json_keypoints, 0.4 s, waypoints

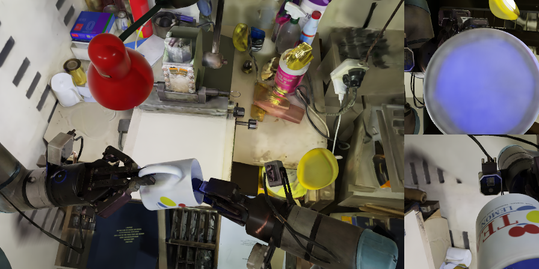R 336 32 328, 33 89 -32, 13 29 95, 45. L 329 122 400, 15 -95 27, 99 14 -6, 11. Camera 171 5 877, 46 6 -88, 13 -99 0
{"right": {"points": [296.6, -74.6, 366.2, 332.3, 22.7, 297.6, 340.7, 41.4, 359.1]}, "left": {"points": [311.1, 235.9, 368.3, 343.9, 123.7, 399.3, 313.6, 119.5, 401.2]}}

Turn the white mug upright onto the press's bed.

{"right": {"points": [297.3, -72.3, 365.6, 333.2, 25.0, 297.1, 341.6, 43.6, 358.8]}, "left": {"points": [310.3, 235.8, 368.3, 338.7, 123.1, 399.9, 318.1, 120.1, 401.1]}}
